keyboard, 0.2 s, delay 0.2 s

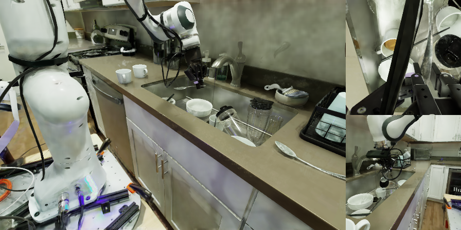R 127 269 736, 26 91 -31, 75 1 66, 19. Camera 345, 0 50 87, 100 0 0

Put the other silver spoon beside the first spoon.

> d13 s24 x19
